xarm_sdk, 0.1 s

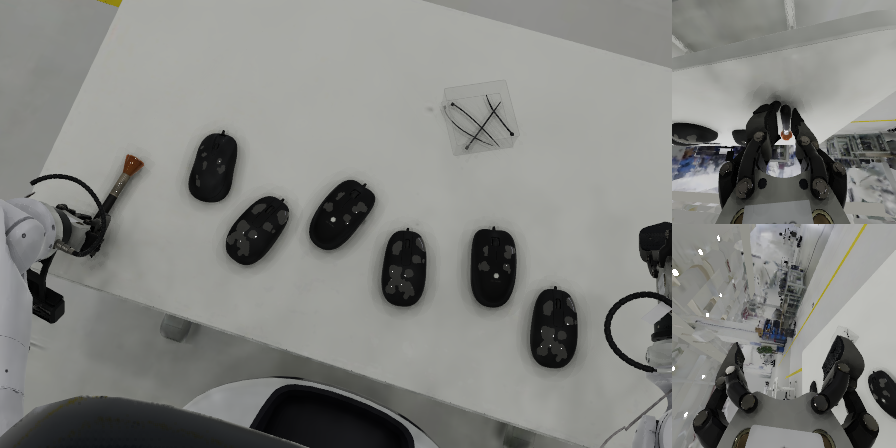R 528 -271 321, 96 27 3, 9 -21 -97, 113. L 380 423 14, 37 -6 -93, 16 99 0, 13. Camera 137 -27 1121, 31 10 -95, 31 -95 0
right.set_servo_cartesian([528.0, -271.2, 321.3, -88.2, -13.2, -75.0])
right.set_gripper_position(850)
left.set_servo_cartesian([380.1, 423.3, 14.2, -179.9, 22.0, 170.8])
left.set_gripper_position(96)

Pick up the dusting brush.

left.set_servo_cartesian([380.0, 423.0, 14.3, -179.9, 22.0, 171.0])
left.set_gripper_position(0)
